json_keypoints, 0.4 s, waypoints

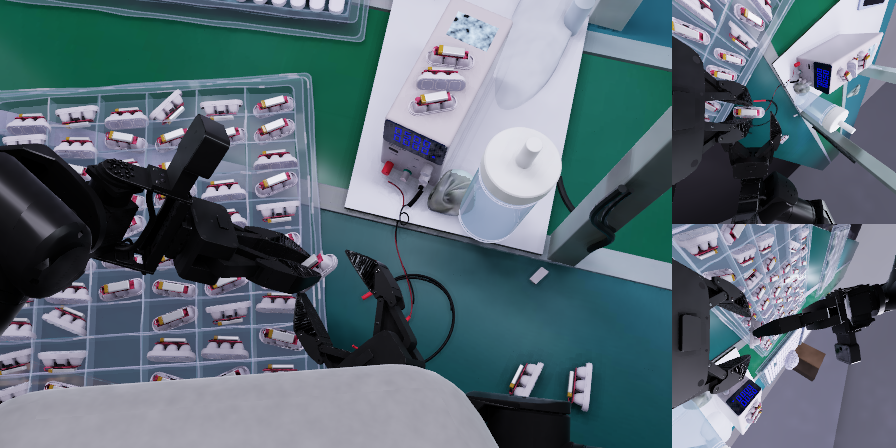R 338 19 112, 77 59 -26, 64 -64 43, 74. L 336 38 126, 5 -80 -59, -73 -44 53, 22. Camera 150 -26 891, 31 5 -95, 16 -99 0
{"right": {"points": [246.5, -51.4, 143.4, 308.4, 49.2, 92.1, 368.2, -10.5, 132.7]}, "left": {"points": [329.3, 134.0, 197.4, 320.3, 28.3, 137.4, 351.0, 46.7, 115.3]}}

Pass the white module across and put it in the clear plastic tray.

{"right": {"points": [330.4, -60.0, 214.2, 402.5, 18.2, 141.3, 448.8, -60.7, 163.4]}, "left": {"points": [277.3, 250.0, 207.0, 274.7, 183.0, 107.0, 292.6, 191.0, 103.2]}}
